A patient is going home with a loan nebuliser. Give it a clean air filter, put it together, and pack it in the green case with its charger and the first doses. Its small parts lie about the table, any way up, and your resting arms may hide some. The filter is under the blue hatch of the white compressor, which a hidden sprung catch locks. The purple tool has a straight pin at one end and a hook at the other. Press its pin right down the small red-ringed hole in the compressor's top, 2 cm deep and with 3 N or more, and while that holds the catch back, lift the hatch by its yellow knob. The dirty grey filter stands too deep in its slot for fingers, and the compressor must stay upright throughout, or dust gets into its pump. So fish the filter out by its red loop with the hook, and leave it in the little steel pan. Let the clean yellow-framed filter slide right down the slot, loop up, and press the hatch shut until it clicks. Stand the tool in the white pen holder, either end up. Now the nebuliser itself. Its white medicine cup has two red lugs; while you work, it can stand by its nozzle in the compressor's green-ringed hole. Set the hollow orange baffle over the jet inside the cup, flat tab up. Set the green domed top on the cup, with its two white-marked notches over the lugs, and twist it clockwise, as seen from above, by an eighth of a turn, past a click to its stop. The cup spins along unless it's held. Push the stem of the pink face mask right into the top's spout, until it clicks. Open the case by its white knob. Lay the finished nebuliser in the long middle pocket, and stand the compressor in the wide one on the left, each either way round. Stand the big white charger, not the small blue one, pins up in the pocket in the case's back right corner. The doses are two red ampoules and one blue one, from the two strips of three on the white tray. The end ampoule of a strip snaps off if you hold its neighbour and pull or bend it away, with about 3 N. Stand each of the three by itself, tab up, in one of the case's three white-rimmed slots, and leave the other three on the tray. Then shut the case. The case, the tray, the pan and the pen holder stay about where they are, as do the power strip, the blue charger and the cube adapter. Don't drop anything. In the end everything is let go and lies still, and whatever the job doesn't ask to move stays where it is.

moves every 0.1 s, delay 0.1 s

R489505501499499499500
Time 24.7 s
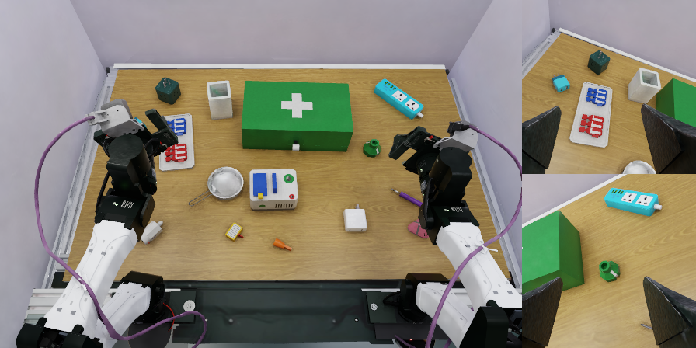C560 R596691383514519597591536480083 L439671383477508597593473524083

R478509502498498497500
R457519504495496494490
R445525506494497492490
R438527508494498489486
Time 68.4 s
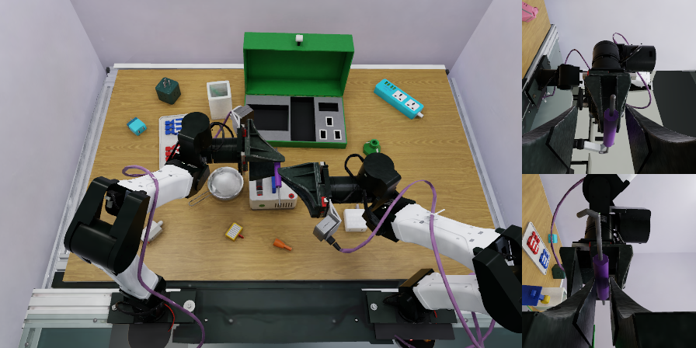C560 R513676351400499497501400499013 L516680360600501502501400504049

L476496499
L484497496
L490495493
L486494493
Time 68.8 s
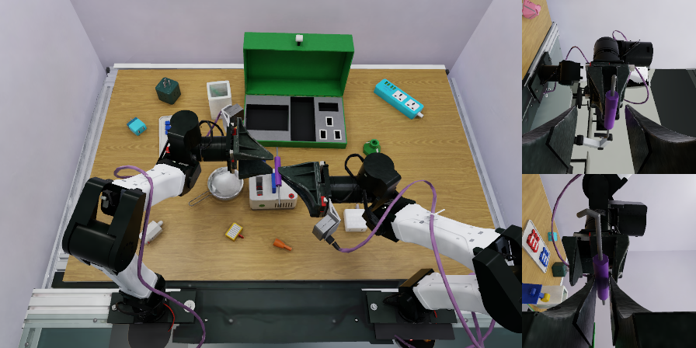C560 R513676352400499498501400499013 L511680361600501502501400505049

L478495494
L466496495503501500505
L461496495503503500505
L464497493503504500500
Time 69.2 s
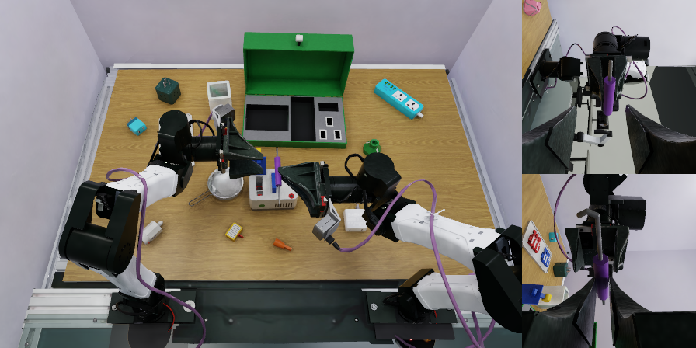C560 R513676352400499498501400500013 L501679362600500502500400503053

L470499491501505500500
L492500490501504500500
L511500490500504500500
L522500492
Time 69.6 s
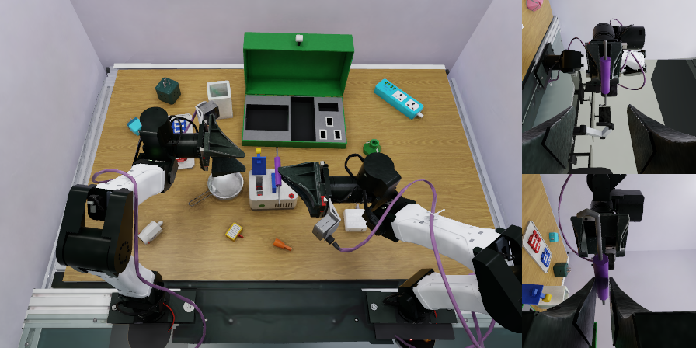C560 R513676352400499498501400500013 L497679361600500499500400503053

L527500494
L519500500
L511500505500496500500
R501502499 L505500508500495500500
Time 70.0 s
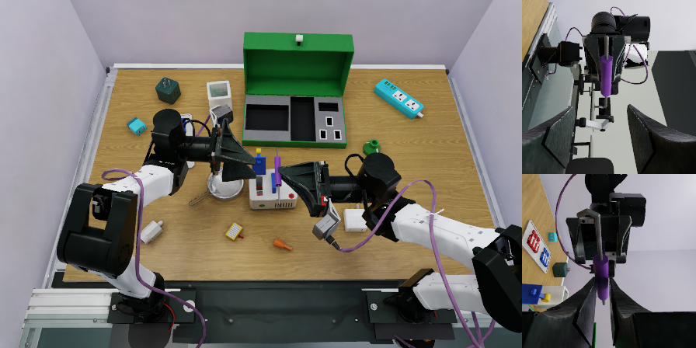C560 R513676352400499498501400500013 L503679358600500494500400503053

R501502499 L504500508500495500500
L503500507500496500500
L503500506500496500500
L503500505
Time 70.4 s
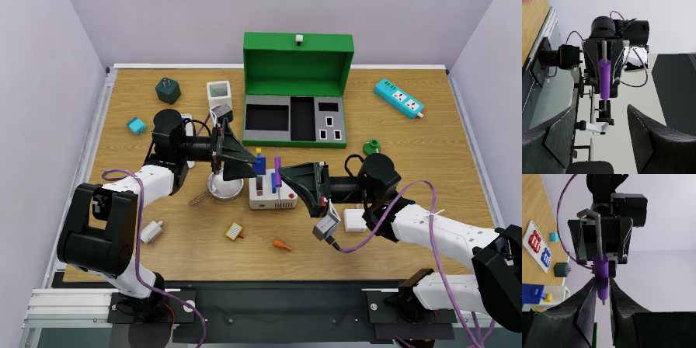C560 R513677351400499498501400500013 L503679359600500496500400503053

L503500503
L502500501
hold
hold
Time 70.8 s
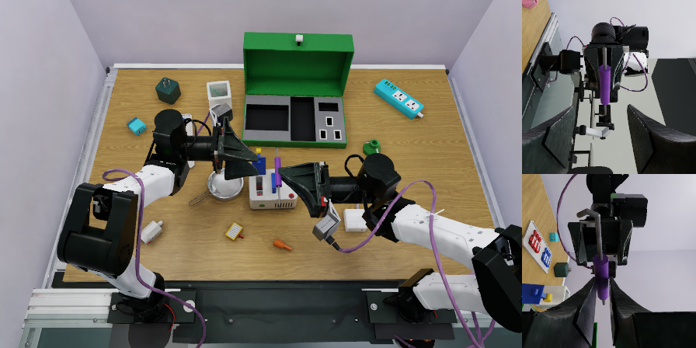C560 R513677351400499498501400500013 L504679360600500498500400503053

hold
L510497499501499500496
L520496499501498500500
L526495499
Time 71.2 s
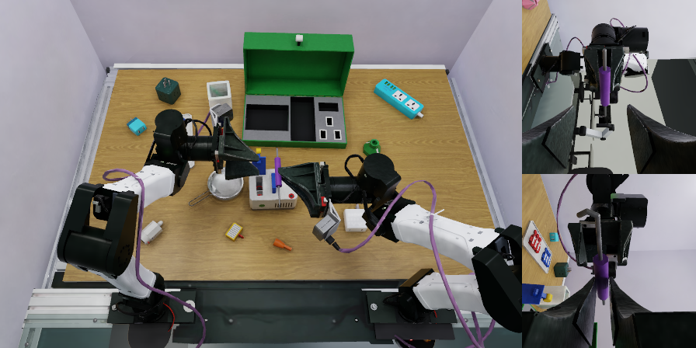C560 R513677351400499498501400500013 L506679359600500498501400503050

L526494501501497500500
L521494505501496500500
L519495508501496500500
L516497508500497500500
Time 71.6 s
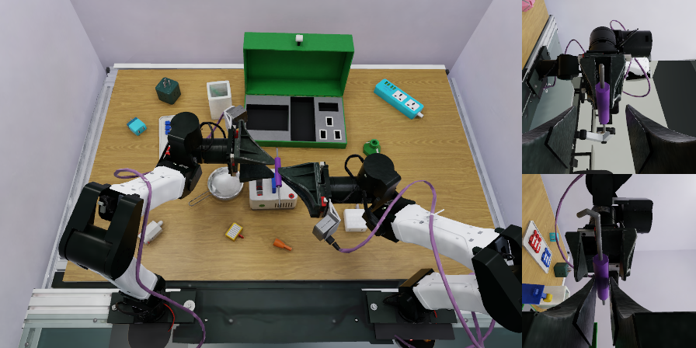C560 R513677351400499498501400500013 L513678358600500499500400502050

L513498507
L508497505
L504495504
L501494504501499500471
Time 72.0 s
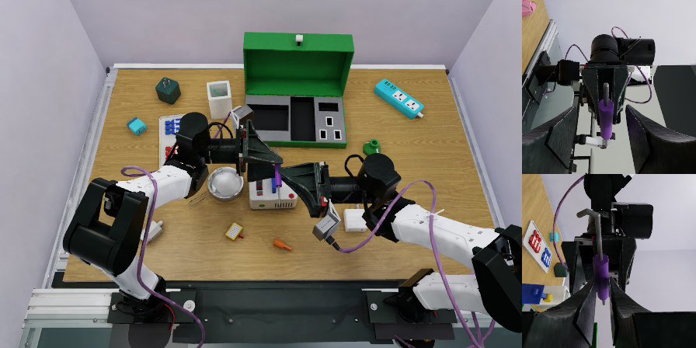C560 R513677351400499498501400500013 L517679358600501501501400502050

L501495503501499500471
L501495503501499500480
L500496502
L500498500
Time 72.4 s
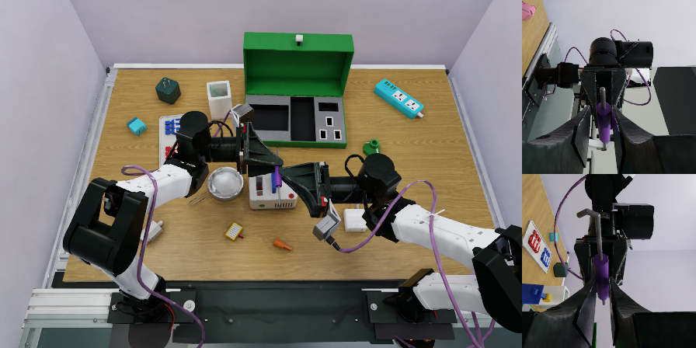C560 R513676351400499498501400500013 L517678359600501502501400502022

hold
hold
L500498499501501500479
L500498499502501500479
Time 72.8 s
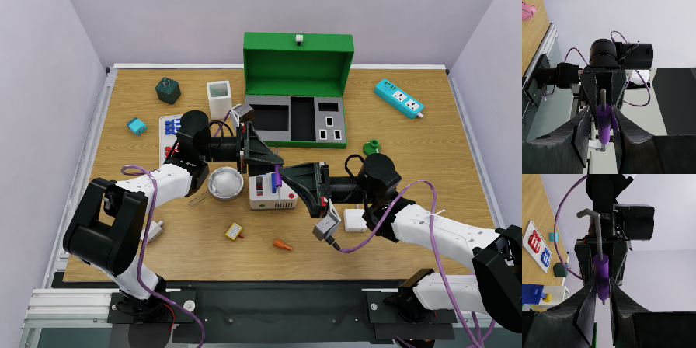C560 R513677351400500498500400501013 L517678360600501502501400503013

R500498501 L499498499502501500488
R500498501 L499498499501500500488
R499498500 L499498499501500500488
L499499499
L499499499
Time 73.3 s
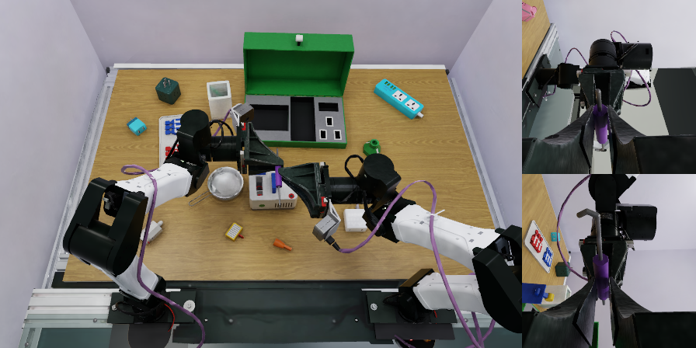C560 R513677351400500499500400501013 L517678360600501502501400502013

hold
hold
hold
hold
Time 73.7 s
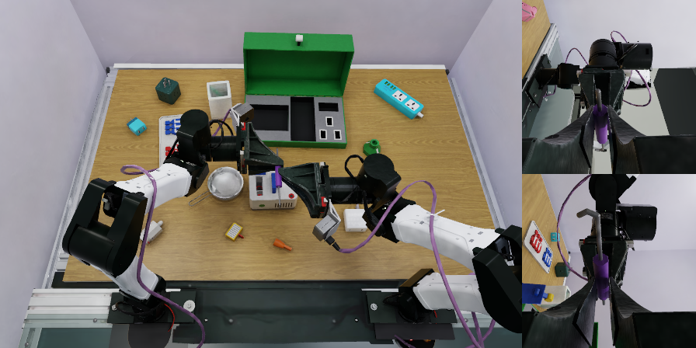C560 R513677351400499498501400501013 L517678360600501502501400502013

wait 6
R500499501501500500524
R500499501501500500524
R500499501501500500522
hold
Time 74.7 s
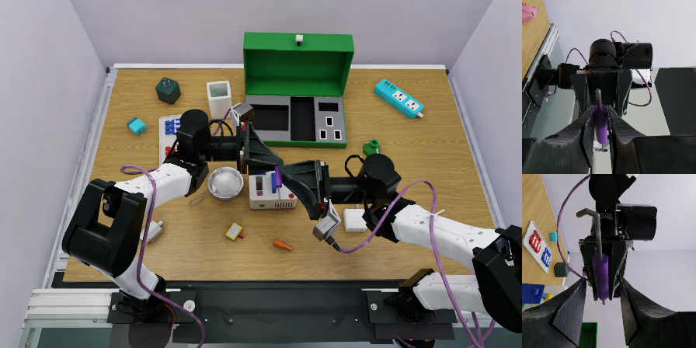C560 R513677351400499498501400500036 L517678359600501502501400501013

hold
hold
hold
R511500501500500500520
R522500502500500500520
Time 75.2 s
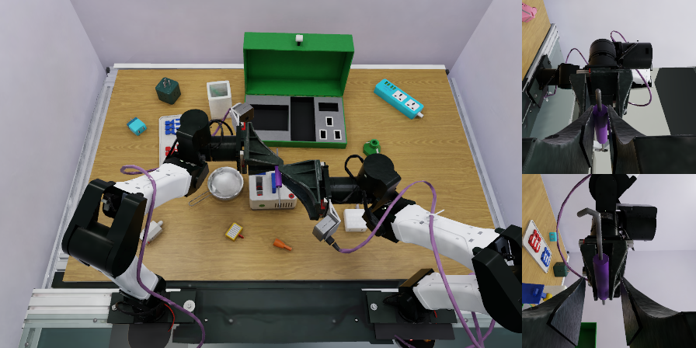C560 R513677351400499498501400500041 L517678359600501502501400501013

R529504503493501499515
R531510500486501499500
R524527497468502499500 L498502501507500500490
R518542499451503499500 L496503503514500500490
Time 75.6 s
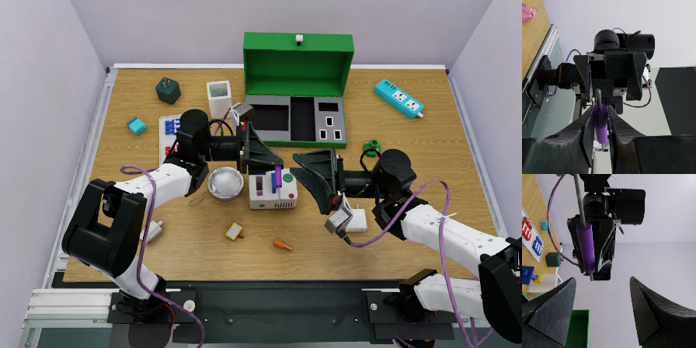C560 R522674355400497503503400503055 L517678359600501502501400500013

R514547502441505501505 L492505504530499500490
R513545505437506503505 L490507505543499501490
R514546507435508504515 L487508506554499501490
R515545508434508506512 L486508505560499502490
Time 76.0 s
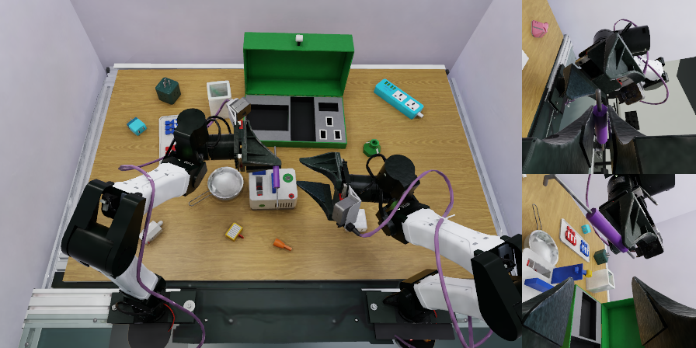C560 R525686357400498508506415552063 L515679362600500504501405469013

R515543508435509508519 L486510504563500503490
R515541508435510510512 L485513504564499504490
R514536505440509511508 L485516504564499504490
R513530504446509511500 L485517505563499505490
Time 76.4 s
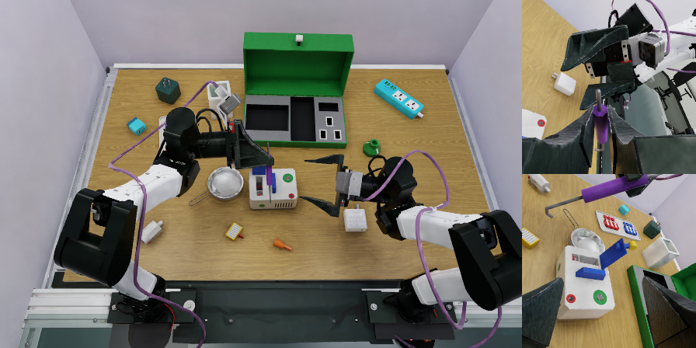C560 R529700361402499518517465592082 L510680364600498506504446416013

R511521501458508510500 L487517506558499505490
R509515499467506508500 L488516506554500504490
R507509497479505506500 L491521504540500504490
R505506497486504504500 L494526502528500503490
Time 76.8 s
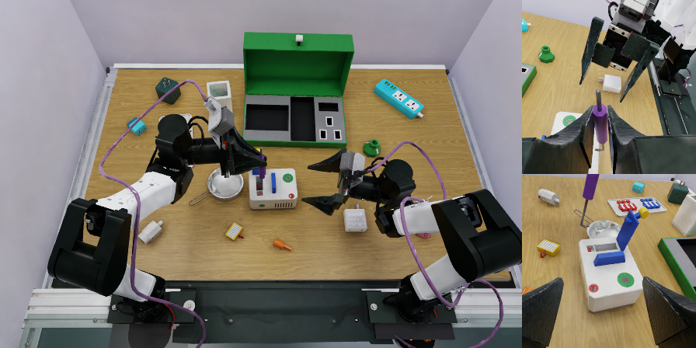C560 R531703362403498522523492597082 L507683366600498506506488401013

R505506496491503502500 L497529501516501502490
R505506496493503501500 L498531501508501501490
R505508497494503500500 L499526502503501501490
R505508497494503500500 L499520501
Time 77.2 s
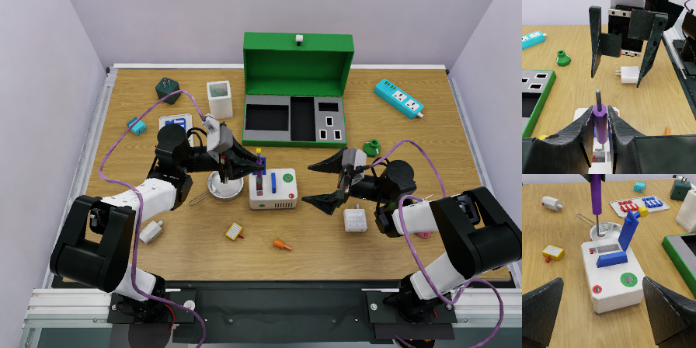C560 R531703361403497523523496597082 L507690366600498506506502400013

R504506498495503500500 L498512500
R502503499497502500500 L498509499
L498511499
L499511499497501501490
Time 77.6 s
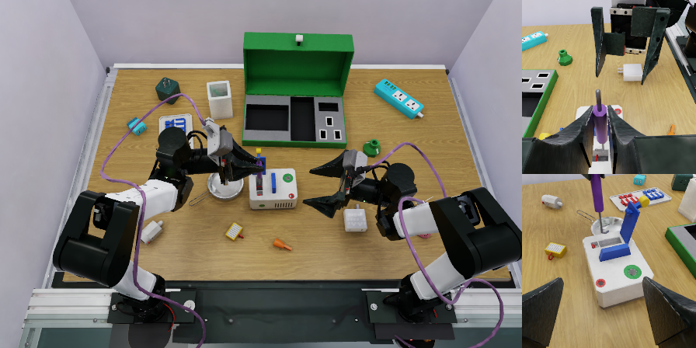C560 R532705361403498525525500597082 L507690366600497506506505400013

L500510499497501501490
L500506499
hold
hold
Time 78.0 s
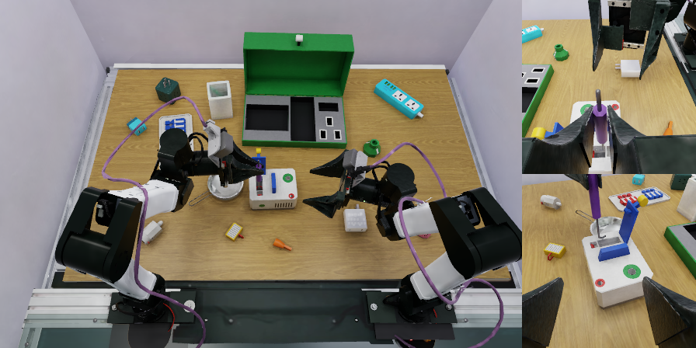C560 R532704361403498526526500597082 L507693366600498505505502400013

hold
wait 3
L500501502499500500490
L500502504497501499490
L501504504
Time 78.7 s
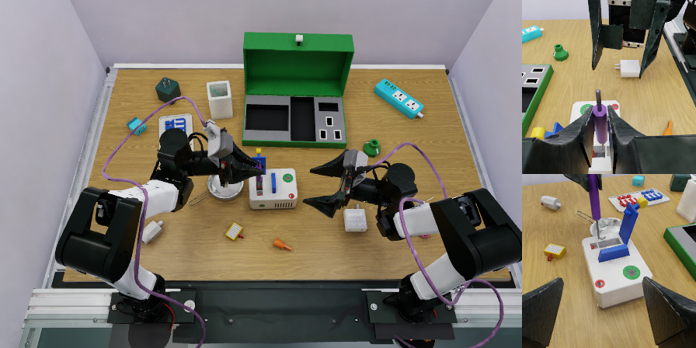C560 R532704361403498526526500597082 L506693366600498505505501400013

L501506503
L501502502
L501498501
L501498500
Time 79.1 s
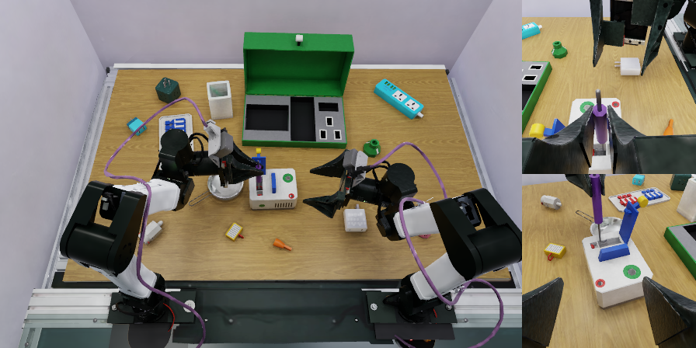C560 R532704361403498526526500597082 L506694366600498504504501400013

hold
hold
hold
hold
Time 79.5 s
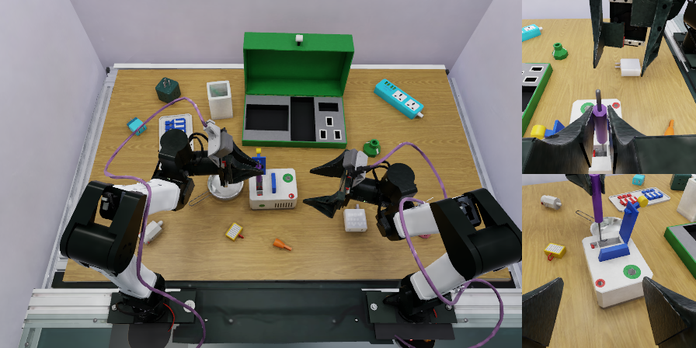C560 R532704361403498526526500597082 L507694366600498504504500400013

hold
hold
hold
hold
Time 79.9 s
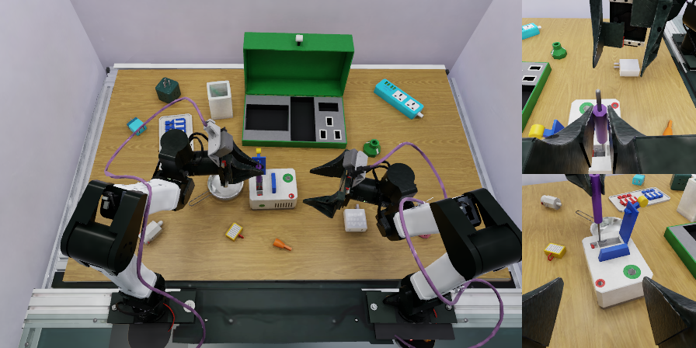C560 R532704361403498526526500597082 L507694366600498504504499400013

L500502501
L501505502499500501490
L501507502
L501508502497500501490
L500509501
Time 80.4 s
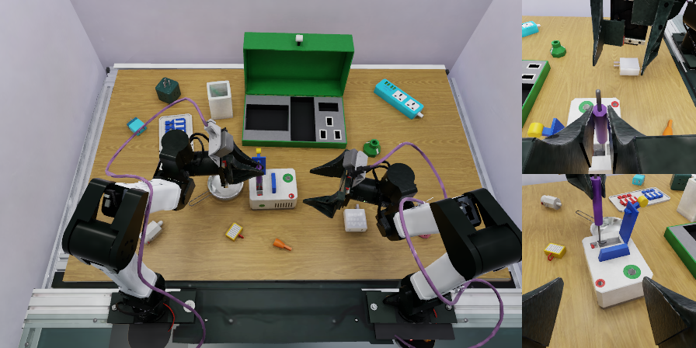C560 R532704361403498526526500597082 L507696367600498504504497400013

L500511501
L500511500501500500490
L500512499
L500512498503500500490
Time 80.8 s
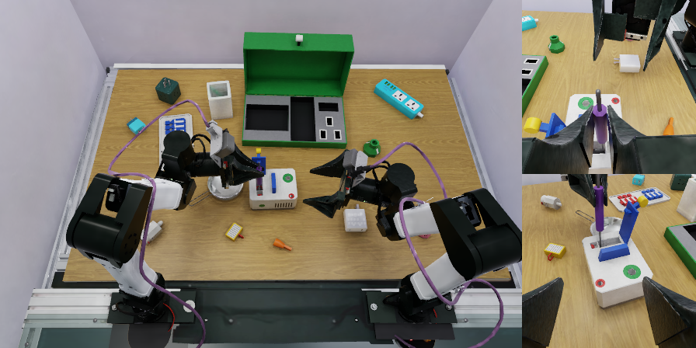C560 R532704361403498526526500597082 L507700367600499504504496400013

L500512498504500500490
L500507498504500500490
L500504499504500500490
L500501499504500500490
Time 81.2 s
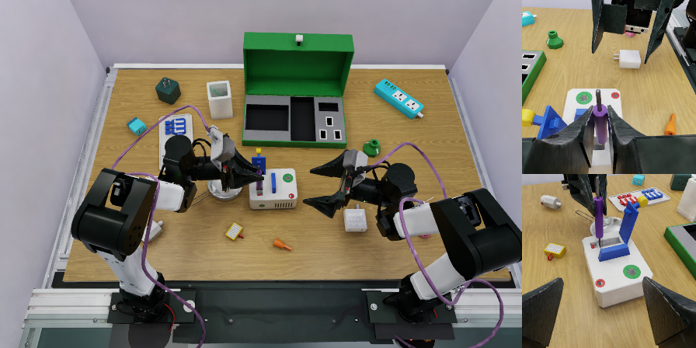C560 R532704361403498526526500597082 L507702367600499504504497400013

L500501499503500500490
hold
L499502499
L499502499
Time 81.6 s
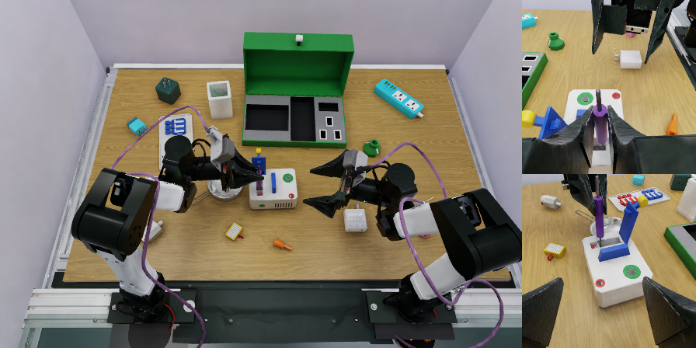C560 R532704361403498526526500597082 L507702367600498504504498400013

hold
hold
hold
hold
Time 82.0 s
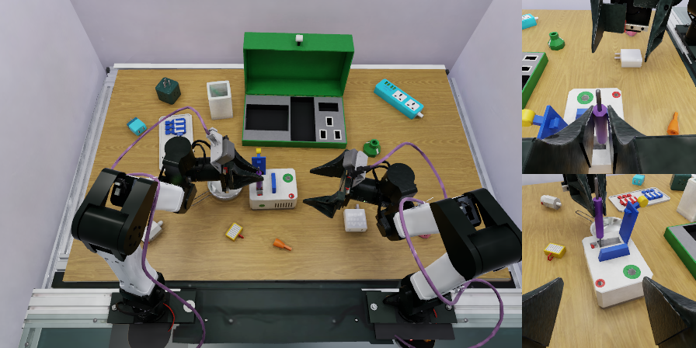C560 R532704361403498526526500597082 L507702367600499504504500400013

L500500503
L500500506
L500500509
L500498512
L500498512
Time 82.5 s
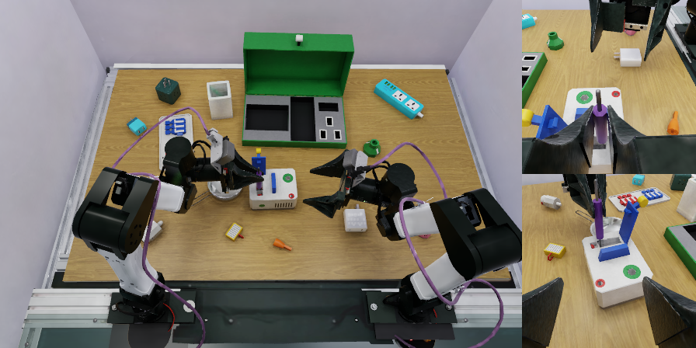C560 R532704361403498526526500597082 L507703367600498503503500400013

L499498511
L499498509
L499498509
L499498509
L499498509
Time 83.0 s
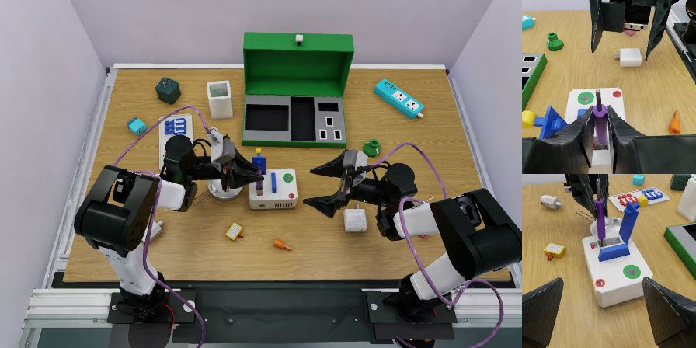C560 R532704361403498526526500597082 L507703367600498502502500400013

L499498508
L500498505
L500498502
hold
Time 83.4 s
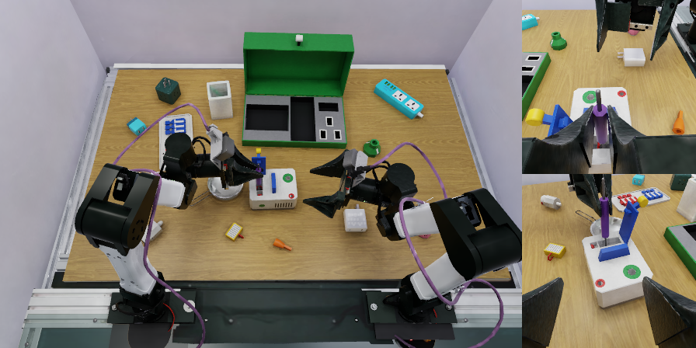C560 R532704361403498526526500597082 L506703369600499503503500400013

hold
hold
L500496500
L500494500
L500491500
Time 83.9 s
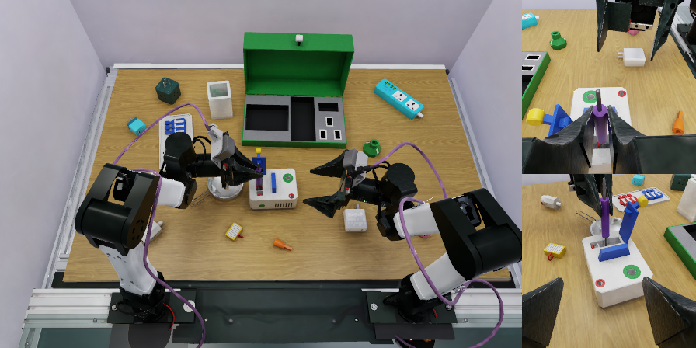C560 R532704361403498526526500597082 L507703369600499503503499400013

L500489500
L500487499
L500484499
L500481499
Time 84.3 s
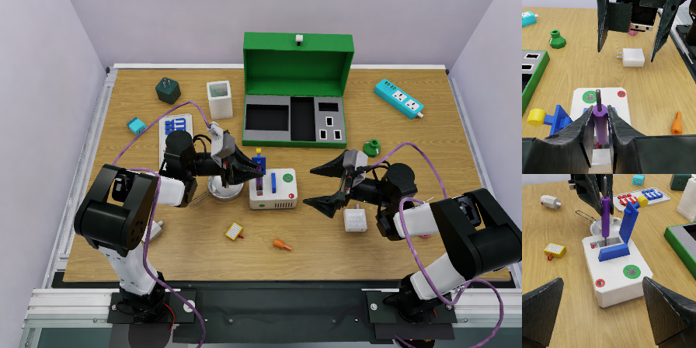C560 R532704361403498526526500597082 L507702369600499503503497400013

L500479499503499499490
L500479499
L500478499
L501478499
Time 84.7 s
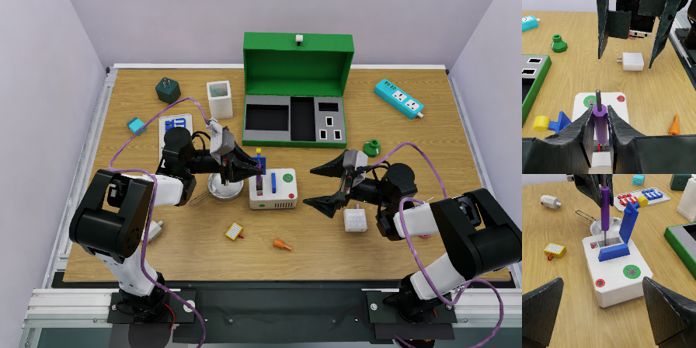C560 R532704361403498526526500597082 L507697370600499504504498400013

L501478499
L501478499
L501478499
L500478499
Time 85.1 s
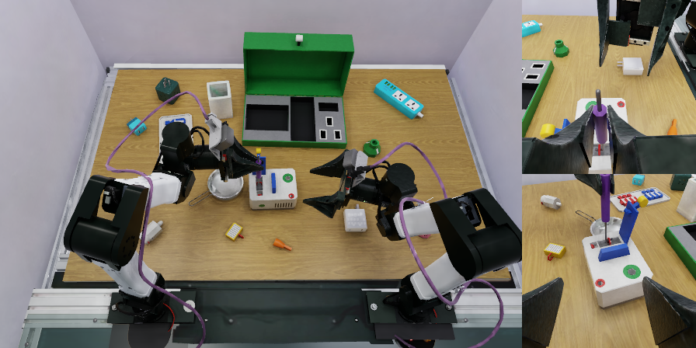C560 R532704361403498526526500597082 L507693370600499504504498400013

L500478499
L501478498
L501478498
L501477497
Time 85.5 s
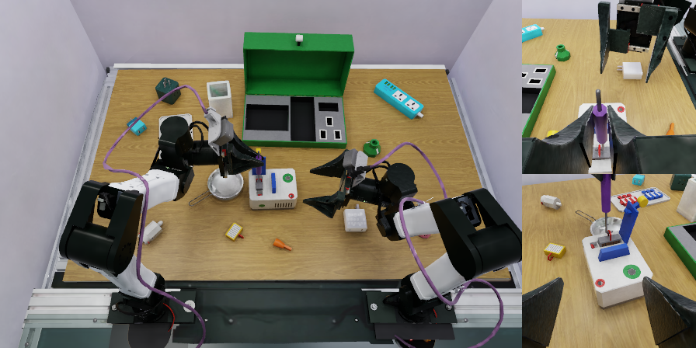C560 R532704361403498526526500597082 L507689370600499504504498400013

L502477497
L502475497
L501475497
L501480498
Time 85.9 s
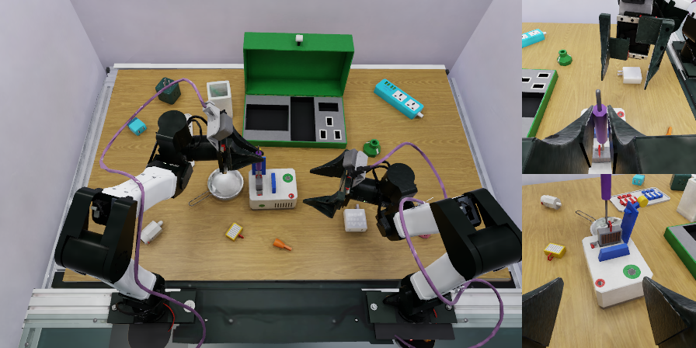C560 R532704361403498526526500597082 L507684370600499504504498400013

L501486497
L501491498
L501493498
L501492498
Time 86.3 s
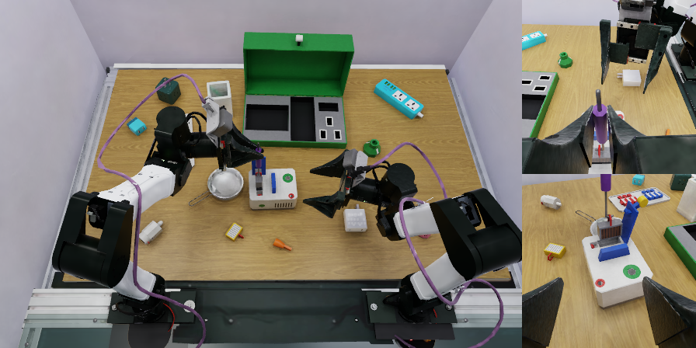C560 R532704361403498526526500597082 L506683370600499504504497400013

L501492498
L501492498
L501493498
L501495498
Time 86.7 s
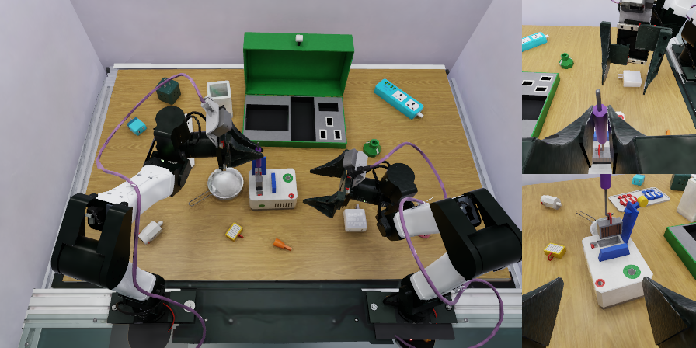C560 R532704361403498526526500597082 L506681370600499505505499400013

L501498499
hold
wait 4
L498497501500495500490
L496493502500489500490
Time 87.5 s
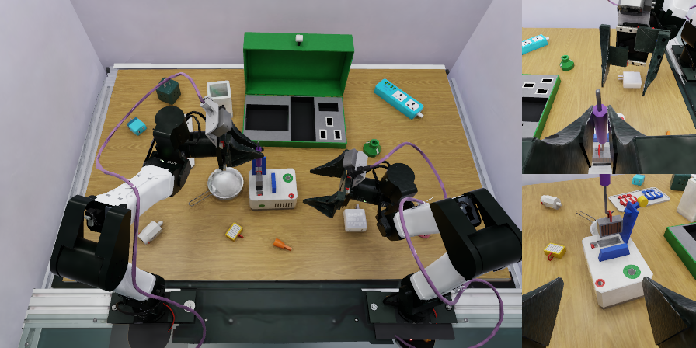C560 R532704361403498526526500597082 L507680370600498505505500400013

L489491505500482500490
L482494506499476500490
L472508509496474501490
L464520513493473501490
